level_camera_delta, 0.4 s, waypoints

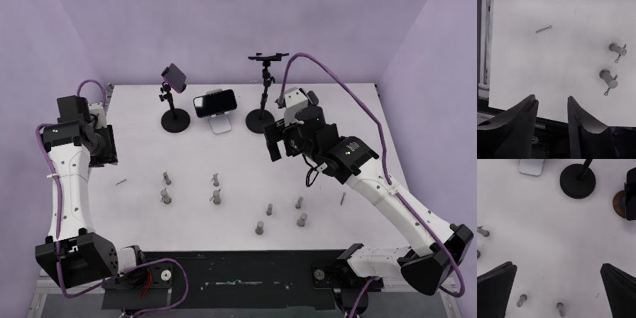R 123 680 484, -33 54 77, 90 -7 43, 86. L -361 733 444, -12 87 47, 97 1 22, 30. Camera 960, 0 85 52, 100 0 0

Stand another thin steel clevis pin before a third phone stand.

R483542485482487484501 L501504503502501499501
